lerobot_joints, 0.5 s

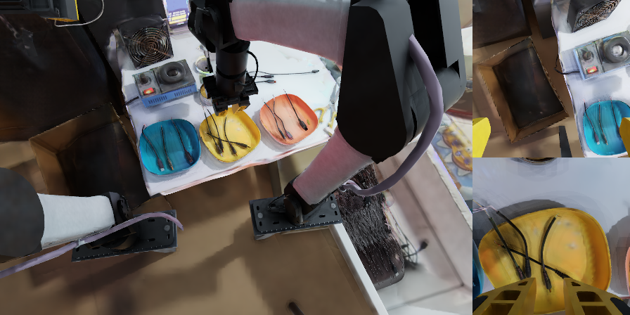R joints 28 93 66 -64 1 19, 242 -59 87, -1 -1 -100, 17 -98 1, 19. L joints 13 77 97 -83 6 12, 278 236 307, 48 0 -88, 0 -100 -1, 94. Camera -80 4 552, 39 -12 -91, -14 -99 7
{"right_j1.pos": 28.4, "right_j2.pos": 92.7, "right_j3.pos": 65.9, "right_j4.pos": -64.0, "right_j5.pos": 0.7, "right_j6.pos": 18.7, "right_grip.pos": 20, "left_j1.pos": 12.7, "left_j2.pos": 77.1, "left_j3.pos": 97.3, "left_j4.pos": -82.7, "left_j5.pos": 6.2, "left_j6.pos": 11.8, "left_grip.pos": 100}

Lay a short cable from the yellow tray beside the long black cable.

{"right_j1.pos": 29.7, "right_j2.pos": 93.0, "right_j3.pos": 60.3, "right_j4.pos": -58.7, "right_j5.pos": 0.4, "right_j6.pos": 28.9, "right_grip.pos": 21, "left_j1.pos": 12.7, "left_j2.pos": 77.1, "left_j3.pos": 97.3, "left_j4.pos": -82.7, "left_j5.pos": 6.2, "left_j6.pos": 11.8, "left_grip.pos": 100}
